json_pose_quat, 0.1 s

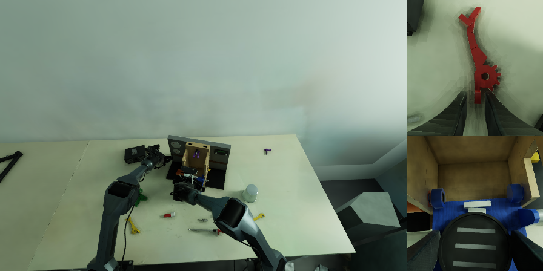R 380 -3 60, 57 -18 -81, -30 -95 0, 71. L 527 194 19, 38 15 -91, 35 -94 0, 20. Camera -54 -41 936, 66 -3 -75, -3 -100 1
{"right": {"position": [0.380, -0.003, 0.060], "rotation": [0.048, 0.939, -0.145, 0.309], "gripper": 0.071}, "left": {"position": [0.527, 0.194, 0.019], "rotation": [0.039, -0.962, -0.173, -0.206], "gripper": 0.020}}

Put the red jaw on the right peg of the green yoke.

{"right": {"position": [0.384, 0.008, 0.063], "rotation": [0.033, 0.940, -0.141, 0.309], "gripper": 0.031}, "left": {"position": [0.530, 0.194, 0.021], "rotation": [0.037, -0.962, -0.169, -0.212], "gripper": 0.000}}
